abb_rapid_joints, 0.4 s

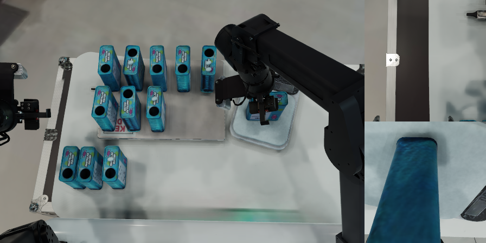R joints 31 122 96 -73 18 -57, 342 -158 114, -2 -34 -94, 100 1 -2, 35. L joints 19 68 47 -39 8 17, 282 373 180, 46 1 -89, 1 -100 -1, 44. Camera 0 1 872, 36 5 -93, 3 -100 -4
T_ROB_R: MoveAbsJ [31.0,122.2,96.0,-72.9,17.9,-57.3], vmax, fine, tool0;
T_ROB_R: g_MoveTo 35.4;
T_ROB_L: MoveAbsJ [19.0,68.3,46.7,-39.1,7.9,16.6], vmax, fine, tool0;
T_ROB_L: g_MoveTo 43.8;

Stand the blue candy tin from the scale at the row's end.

T_ROB_R: MoveAbsJ [31.9,121.4,98.3,-75.9,17.9,-57.6], vmax, fine, tool0;
T_ROB_R: g_MoveTo 22.9;
T_ROB_L: g_MoveTo 42.8;
